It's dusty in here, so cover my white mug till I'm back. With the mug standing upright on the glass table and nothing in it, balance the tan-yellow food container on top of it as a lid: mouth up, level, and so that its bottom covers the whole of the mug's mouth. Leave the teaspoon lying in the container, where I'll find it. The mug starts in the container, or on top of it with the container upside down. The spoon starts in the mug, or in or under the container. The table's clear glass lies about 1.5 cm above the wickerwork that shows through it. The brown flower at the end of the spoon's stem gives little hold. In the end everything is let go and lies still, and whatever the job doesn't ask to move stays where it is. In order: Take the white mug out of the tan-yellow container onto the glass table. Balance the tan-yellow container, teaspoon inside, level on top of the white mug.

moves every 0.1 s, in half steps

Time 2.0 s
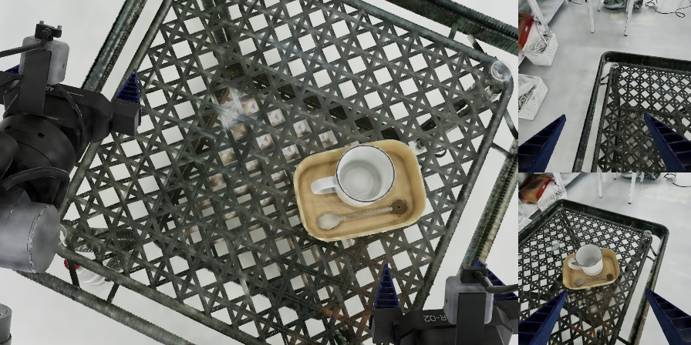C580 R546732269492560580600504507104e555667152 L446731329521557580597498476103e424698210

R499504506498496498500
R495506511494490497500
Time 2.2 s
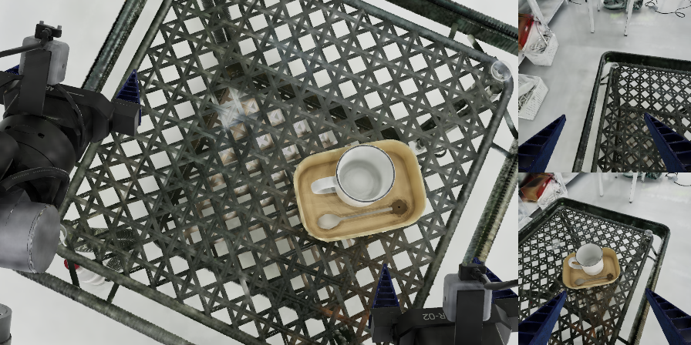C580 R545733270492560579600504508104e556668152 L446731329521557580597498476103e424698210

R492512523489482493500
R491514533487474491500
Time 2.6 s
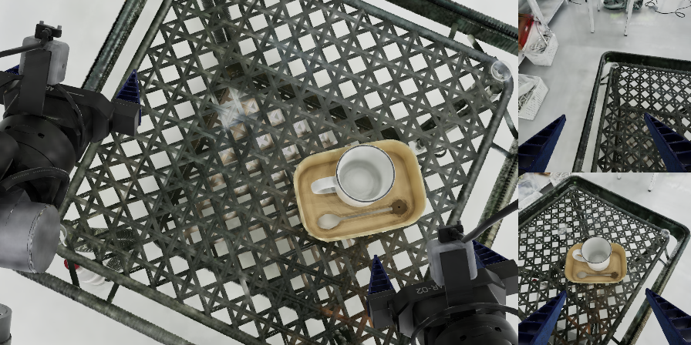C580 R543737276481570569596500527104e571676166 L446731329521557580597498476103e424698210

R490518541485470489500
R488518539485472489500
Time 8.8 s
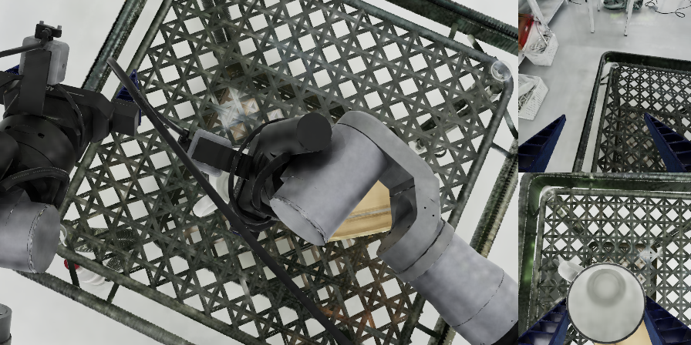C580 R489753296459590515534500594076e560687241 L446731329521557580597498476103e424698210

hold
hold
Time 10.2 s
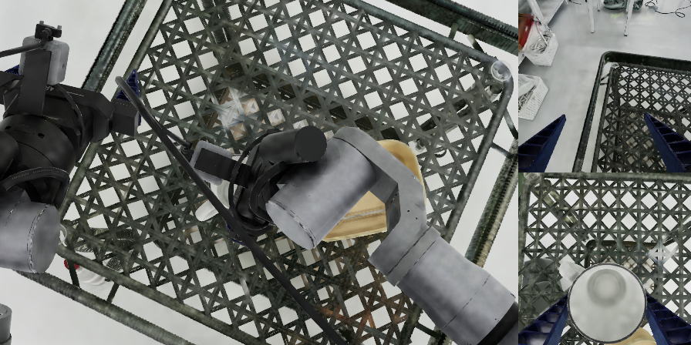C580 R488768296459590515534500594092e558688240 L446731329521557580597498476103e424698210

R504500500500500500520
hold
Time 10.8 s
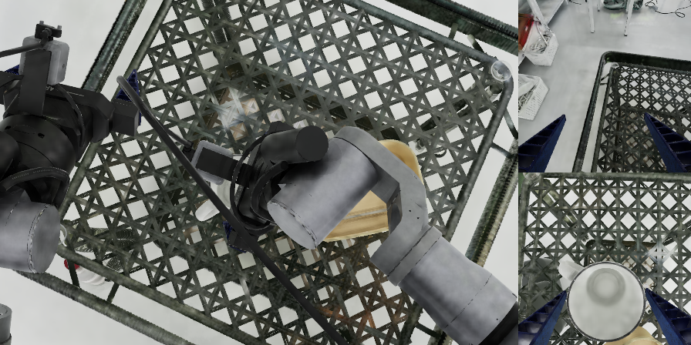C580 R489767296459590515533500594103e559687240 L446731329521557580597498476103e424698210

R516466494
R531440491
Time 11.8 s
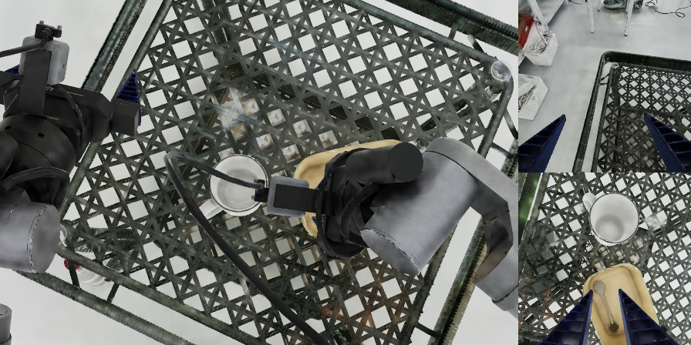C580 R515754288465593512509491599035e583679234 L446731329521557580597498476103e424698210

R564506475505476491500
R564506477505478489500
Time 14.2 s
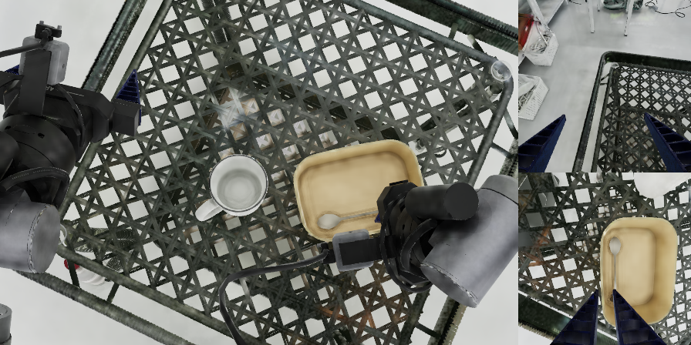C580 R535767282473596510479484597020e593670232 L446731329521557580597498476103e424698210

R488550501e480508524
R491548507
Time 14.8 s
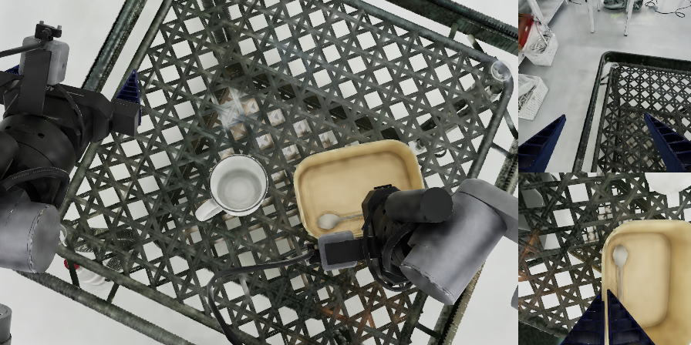C580 R532776282473596510480485597005e589673235 L446731329521557580597498476103e424698210

R504502502500500500495
hold
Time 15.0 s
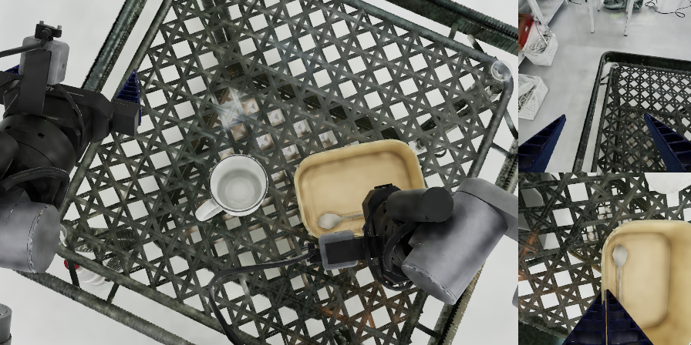C580 R532776283473596510480484597004e589672236 L446731329521557580597498476103e424698210

hold
hold
R502484500
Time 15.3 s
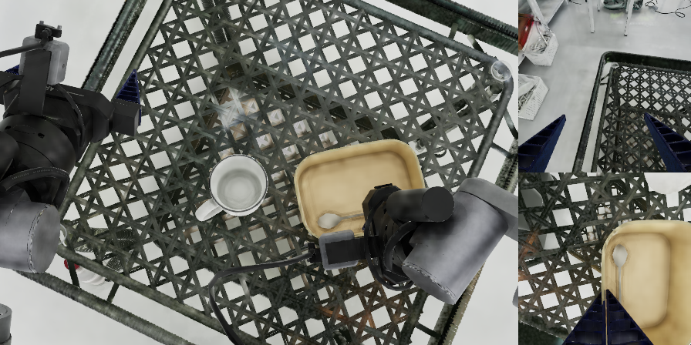C580 R533776282473596509480485597004e590672236 L446731329521557580597498476103e424698210

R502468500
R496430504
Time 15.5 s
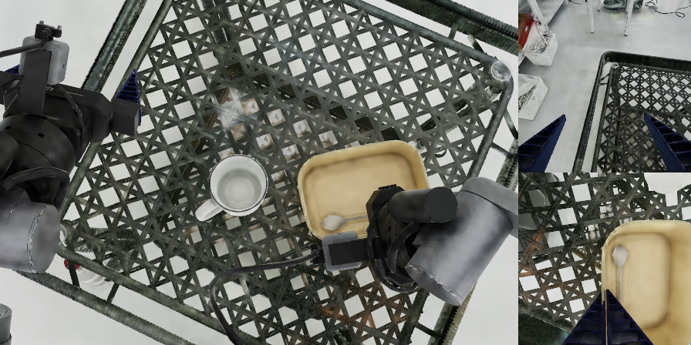C580 R533772282473596509480486597004e592670236 L446731329521557580597498476103e424698210

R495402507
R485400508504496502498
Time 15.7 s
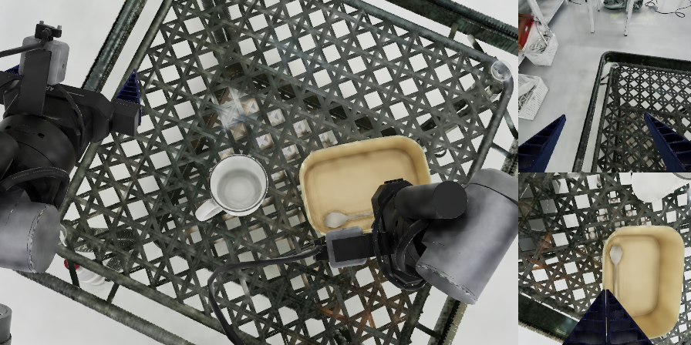C580 R533762282473596509480485597002e595665237 L446731329521557580597498476103e424698210

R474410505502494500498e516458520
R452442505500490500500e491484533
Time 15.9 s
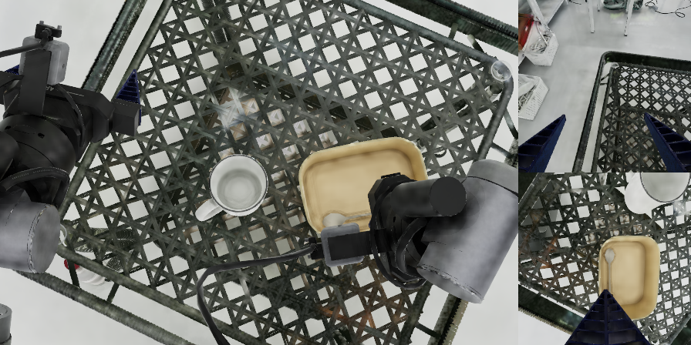C580 R531755282473596509479485597000e596662238 L446731329521557580597498476103e424698210

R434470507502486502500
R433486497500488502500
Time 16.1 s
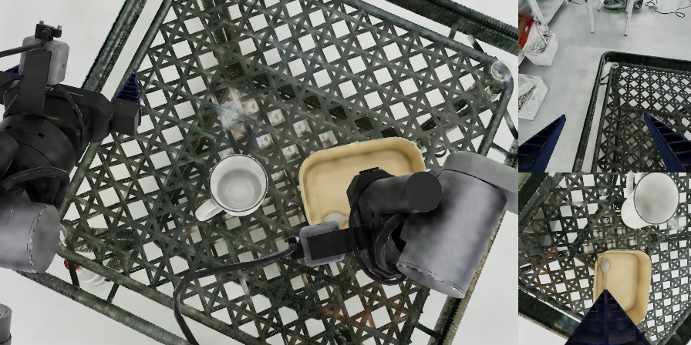C580 R524751283473596508473485595000e592663242 L446731329521557580597498476103e424698210

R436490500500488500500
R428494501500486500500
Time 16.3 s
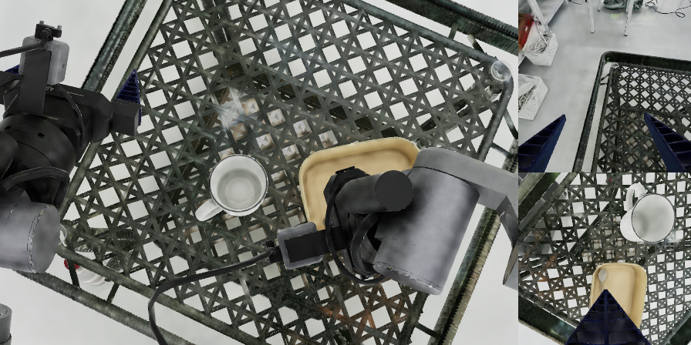C580 R517750283472596506469485594000e588665246 L446731329521557580597498476103e424698210

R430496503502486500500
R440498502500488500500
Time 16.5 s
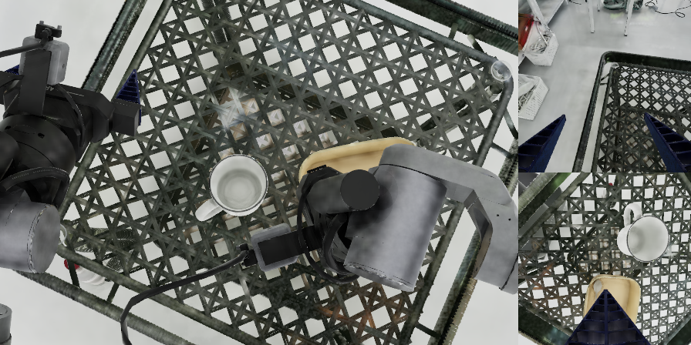C580 R510750283472596505464484592000e584667249 L446731329521557580597498476103e424698210

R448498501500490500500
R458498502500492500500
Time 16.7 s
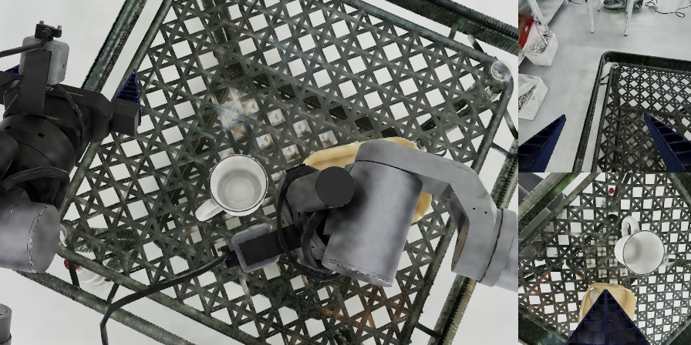C580 R505750283472596504461484591000e580668251 L446731329521557580597498476103e424698210

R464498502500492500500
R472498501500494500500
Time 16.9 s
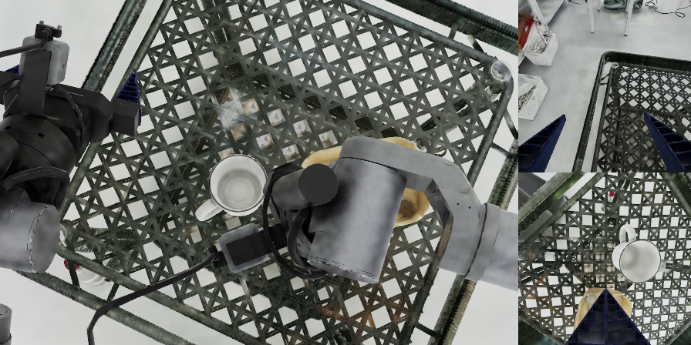C580 R501750283472596504459484590000e577668253 L446731329521557580597498476103e424698210

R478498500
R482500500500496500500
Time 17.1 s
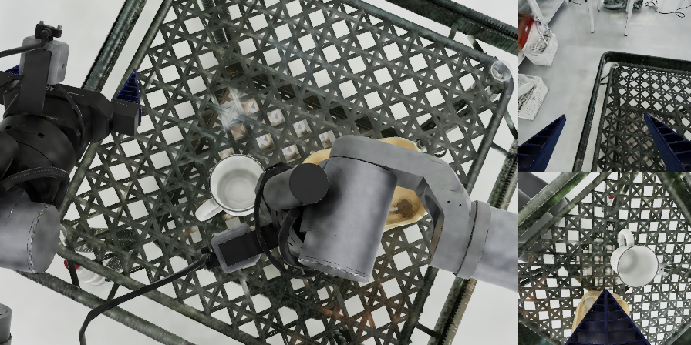C580 R499750283471596503458484589000e576669254 L446731329521557580597498476103e424698210

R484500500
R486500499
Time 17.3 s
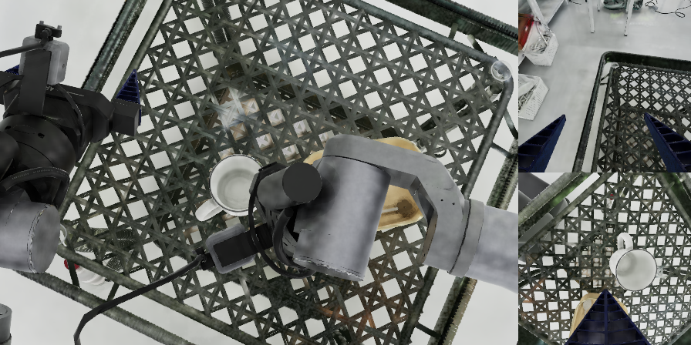C580 R498750283471596503457484589000e575669254 L446731329521557580597498476103e424698210

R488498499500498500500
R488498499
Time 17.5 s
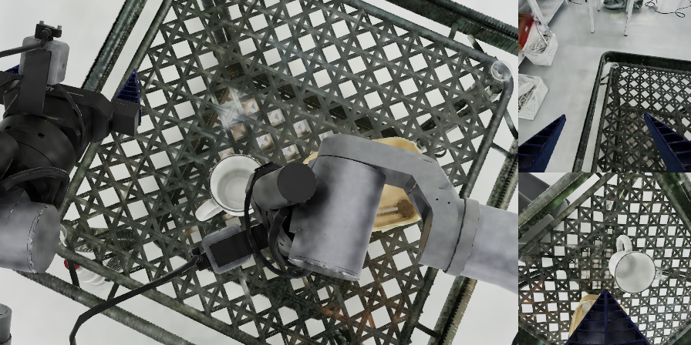C580 R497750283471596503457484589000e574669255 L446731329521557580597498476103e424698210

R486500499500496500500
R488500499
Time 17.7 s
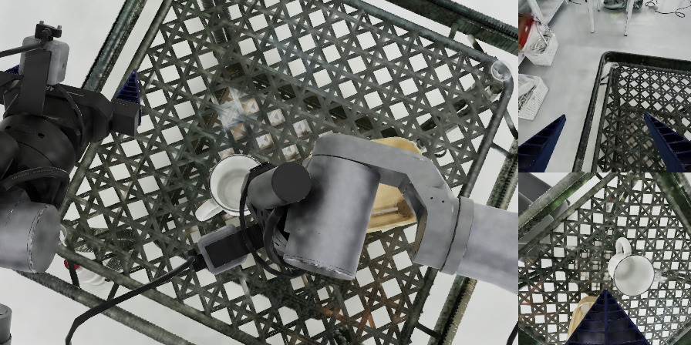C580 R496749283471596503456484588000e573669255 L446731329521557580597498476103e424698210

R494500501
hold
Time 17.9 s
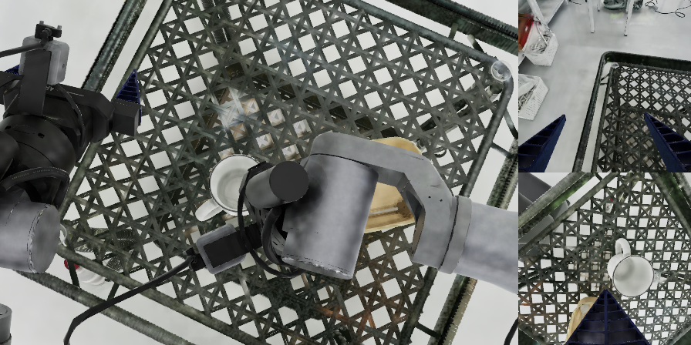C580 R496749283471596503455484588000e573669255 L446731329521557580597498476103e424698210

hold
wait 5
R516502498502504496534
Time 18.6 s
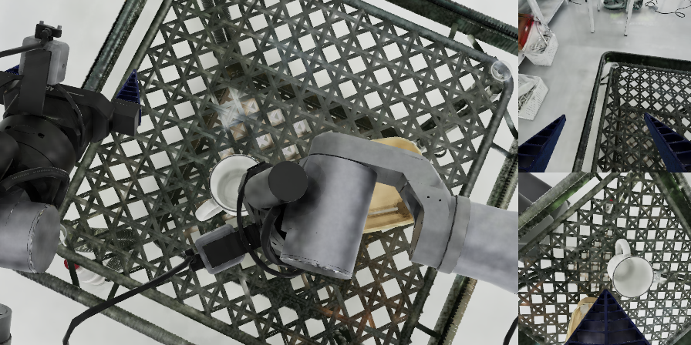C580 R496750283472596503456484588005e573669255 L446731329521557580597498476103e424698210

R534504497501508494534
R554508495503510492524
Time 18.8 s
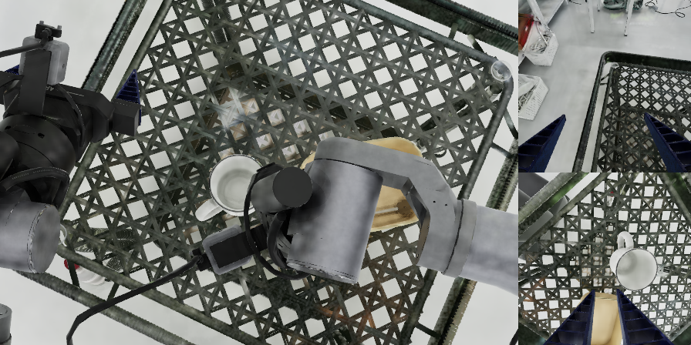C580 R500750283475597505458484589032e575669254 L446731329521557580597498476103e424698210

R568510493503514490505
R563510490503514490500
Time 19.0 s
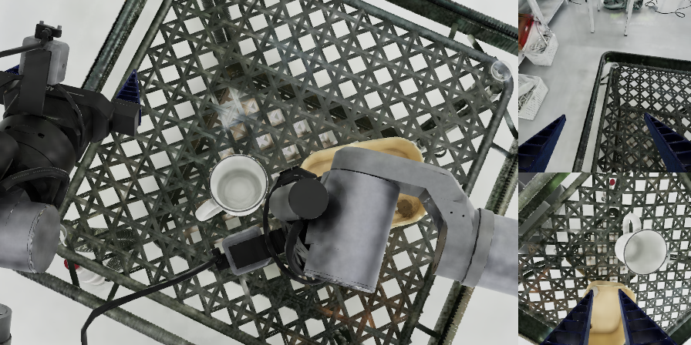C580 R507751283479597507462485591034e578669252 L446731329521557580597498476103e424698210

R563510492503514490500
R567510491503514490500
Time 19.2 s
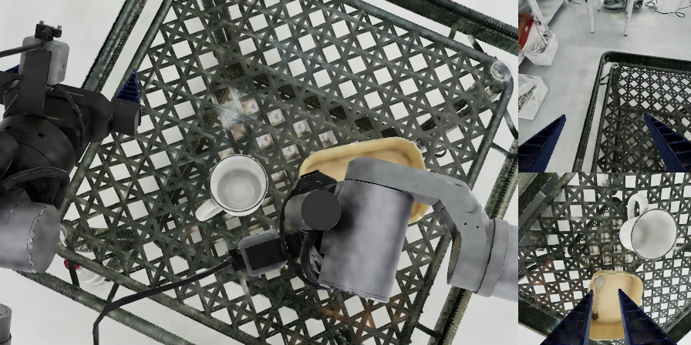C580 R512752282482598509465485593034e580668251 L446731329521557580597498476103e424698210

R574510493503516490500
R542506494501508494500
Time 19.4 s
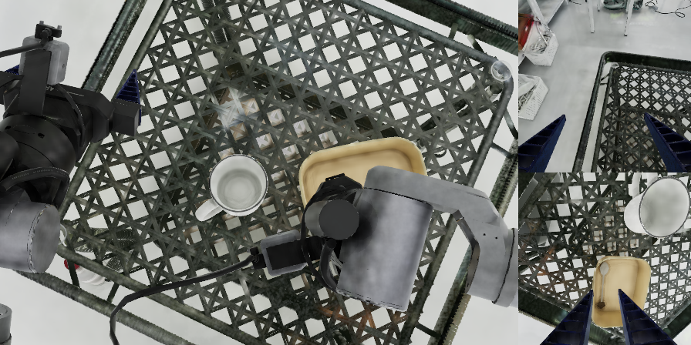C580 R520753282487599511471485594034e584667248 L446731329521557580597498476103e424698210

R536506494501506494500
R540506496503510494500
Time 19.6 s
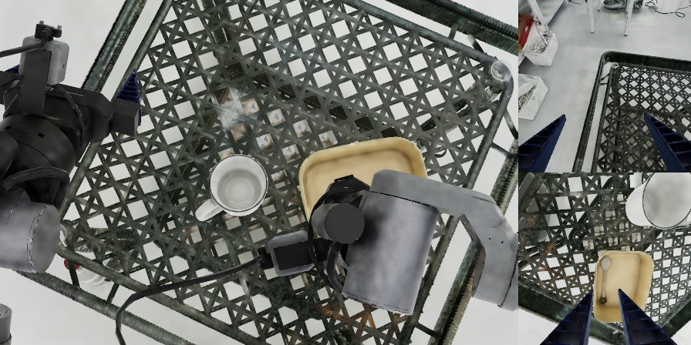C580 R524754282489599513473485595034e586667247 L446731329521557580597498476103e424698210

R546506493503510494500e518504476
R533504493502506496500
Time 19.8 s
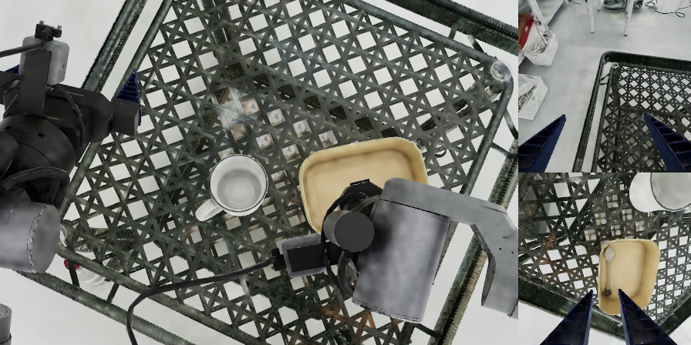C580 R528754281492599513475485596034e587667245 L446731329521557580597498476103e424698210

R526502497502506496500
R518500500502506498500
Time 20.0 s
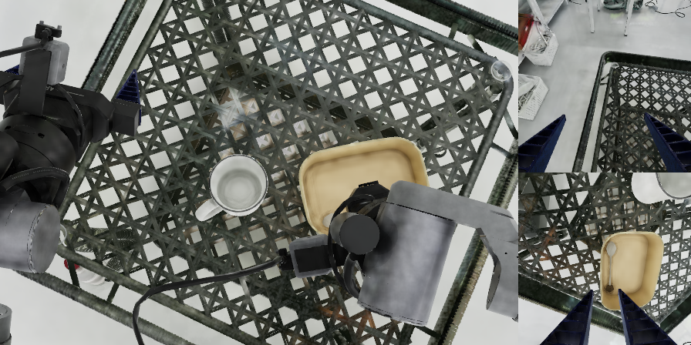C580 R531755281494599514477485596034e588667244 L446731329521557580597498476103e424698210

R516502498502504498500
R516500500
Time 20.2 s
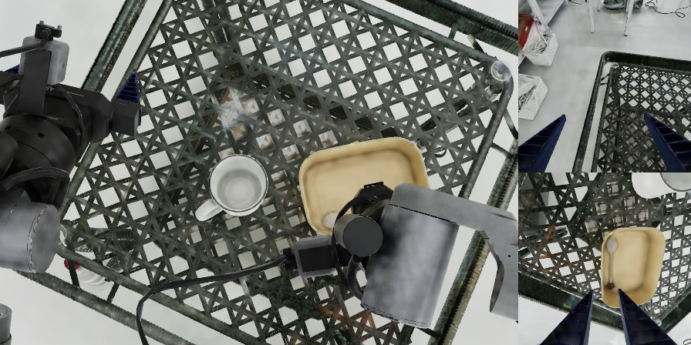C580 R532755281495599515478485596034e589667243 L446731329521557580597498476103e424698210

R514500499500504498500
R512502499
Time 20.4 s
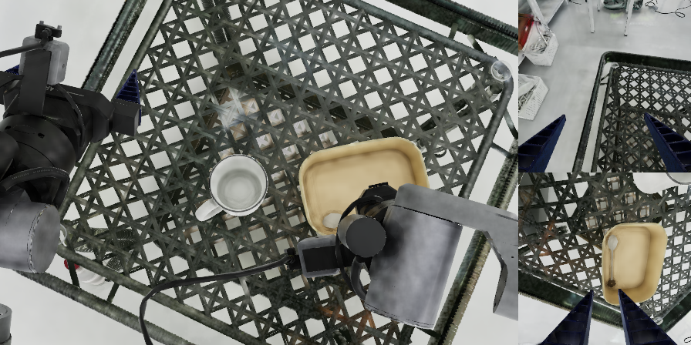C580 R533755280496599515479485596034e589667243 L446731329521557580597498476103e424698210

R510502499502504498500
R514502501
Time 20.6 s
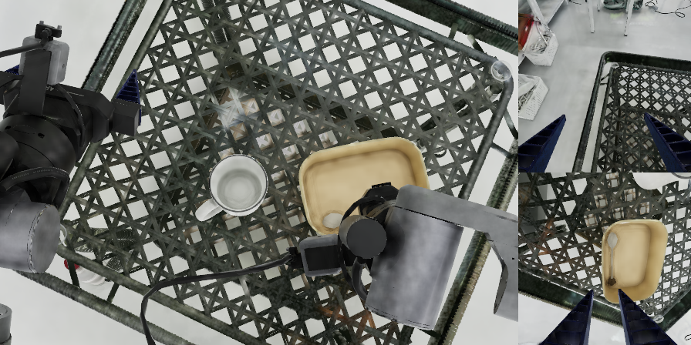C580 R535755281497599515480484597034e590667242 L446731329521557580597498476103e424698210

R510500497
R506500497
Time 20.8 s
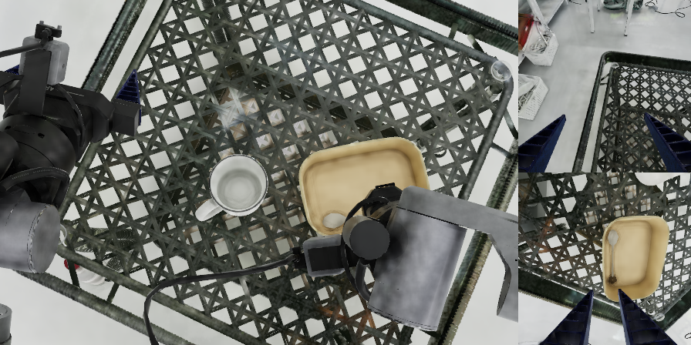C580 R535755281497599515480484597034e590667242 L446731329521557580597498476103e424698210

hold
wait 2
R500516502
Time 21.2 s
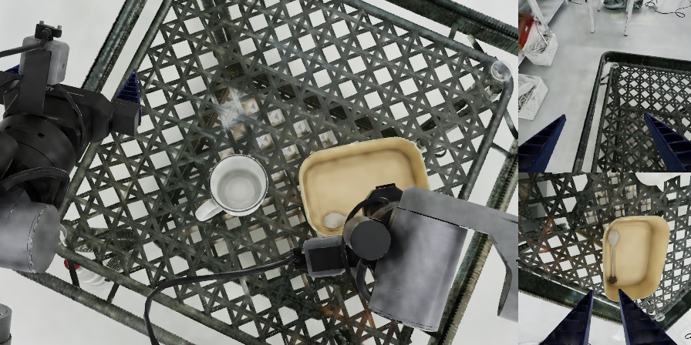C580 R535756281497599516480484597034e590667242 L446731329521557580597498476103e424698210

R498534504
R499554506498502500484
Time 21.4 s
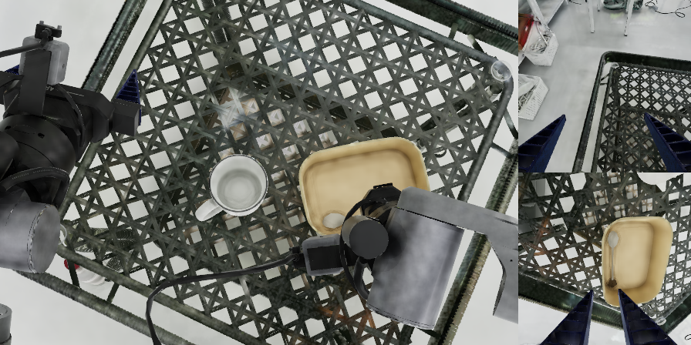C580 R535760281496599516480484597030e589668242 L446731329521557580597498476103e424698210

R501556506498502500484
R503550506500502498492
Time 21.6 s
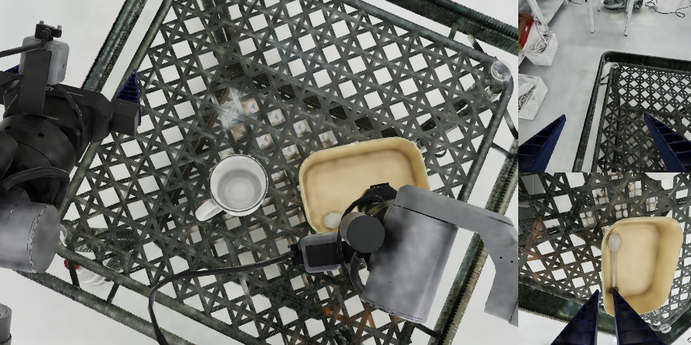C580 R535764282496599515480484597019e587670241 L446731329521557580597498476103e424698210

R500536504
R498530502
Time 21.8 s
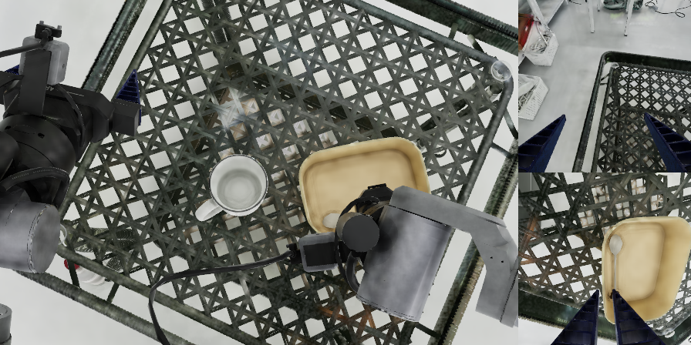C580 R535769283497599515481484597019e585672241 L446731329521557580597498476103e424698210

R500526504
R500524502
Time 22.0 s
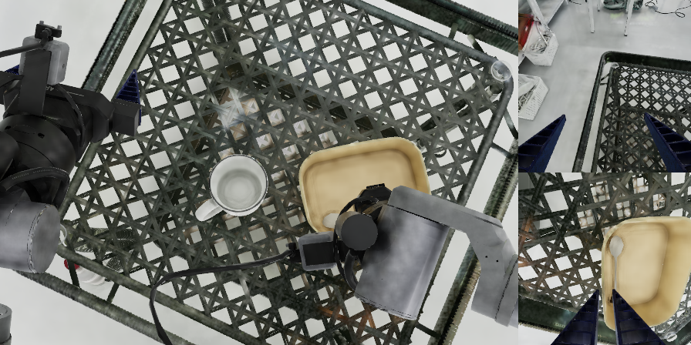C580 R535771283497599515481484597019e584673241 L446731329521557580597498476103e424698210

R500518502
R500516500
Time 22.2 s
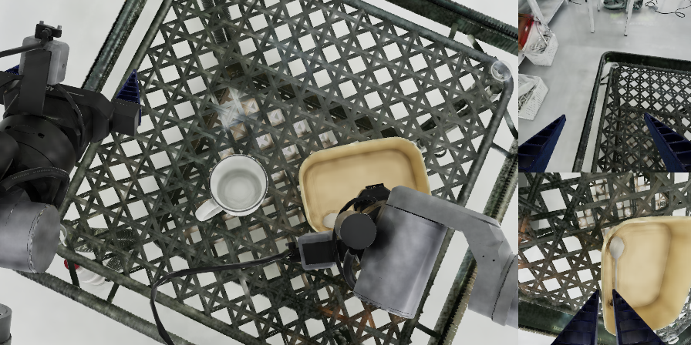C580 R535773283497599515481484597019e584674241 L446731329521557580597498476103e424698210

R500512500
R500512500
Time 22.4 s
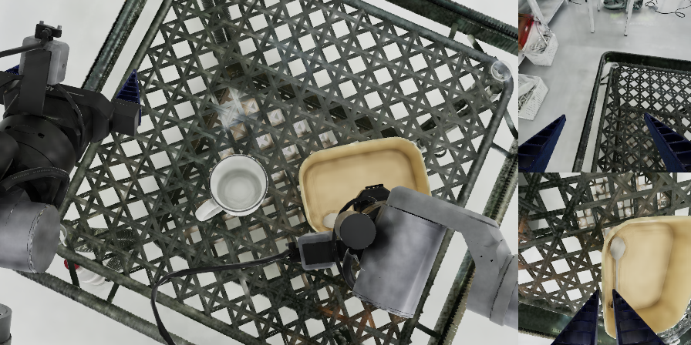C580 R535774283497599515481484597019e583674241 L446731329521557580597498476103e424698210

R500512502
R500512500
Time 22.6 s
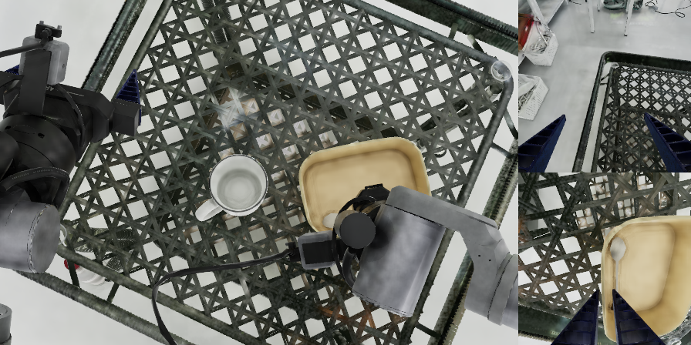C580 R535775284497599515481484597019e583675241 L446731329521557580597498476103e424698210

R500510500
R498506500500500500482
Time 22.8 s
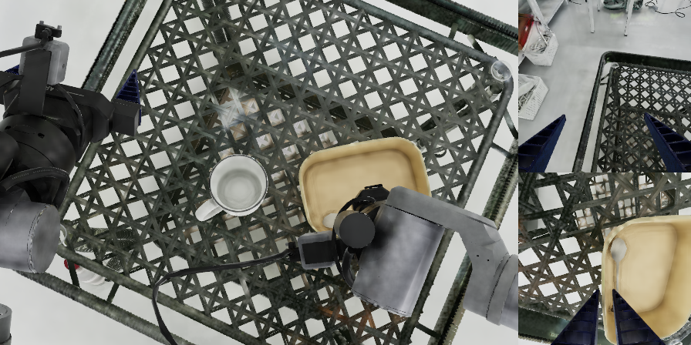C580 R535776284497599515481484597019e582675241 L446731329521557580597498476103e424698210

R500502500500500500482
R500502500500500500495
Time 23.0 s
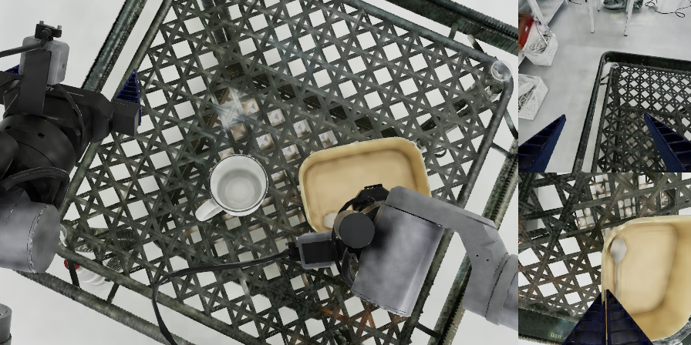C580 R535776284497599515481484597004e582675241 L446731329521557580597498476103e424698210

hold
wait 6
R500482500
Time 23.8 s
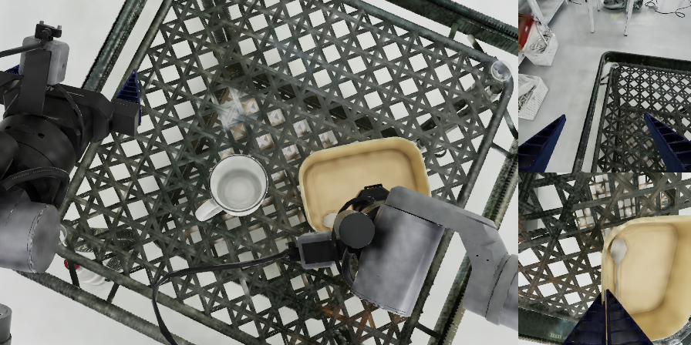C580 R535776284497599515481484597004e582675241 L446731329521557580597498476103e424698210

R500464500
R496428504
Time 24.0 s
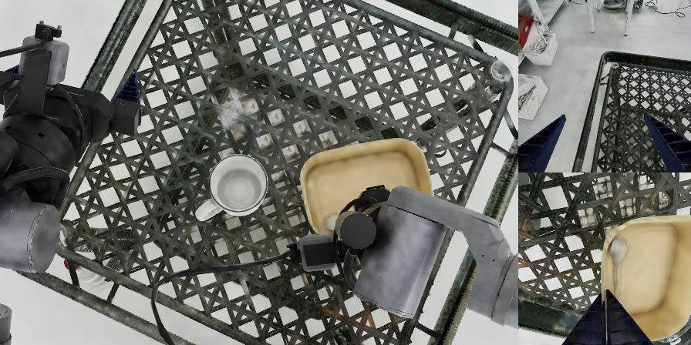C580 R536771283498599514481486597004e584673241 L446731329521557580597498476103e424698210

R497400506
R483398510502498502498
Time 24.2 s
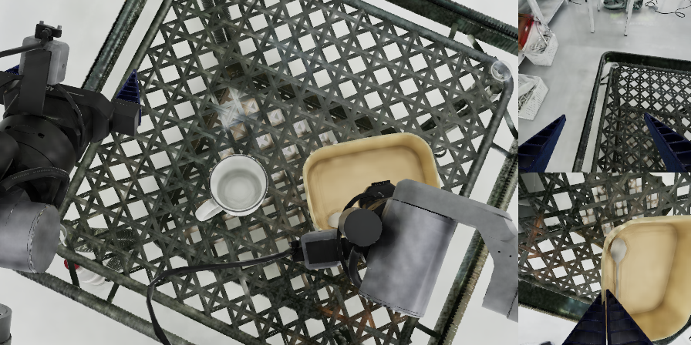C580 R536764282498599514481486597004e587670242 L446731329521557580597498476103e424698210

R471410509502494502498
R448444507502490502498
